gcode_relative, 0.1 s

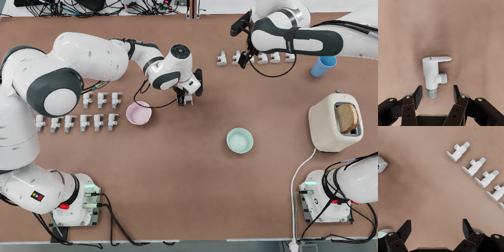R 505 -219 222, -1 0 -100, 72 -70 0, 88. L 428 79 36, 0 3 -100, -100 -1 0, 58. Camera -88 40 1025, 35 0 -94, -1 -100 -1

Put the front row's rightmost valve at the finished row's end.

T1 G91 G1 X0.0 Y0.0 Z0.0 A0.0 B0.0 C0.0 S88.8
T2 G91 G1 X-0.5 Y0.0 Z-1.8 A0.1 B0.1 C0.0 S58.0
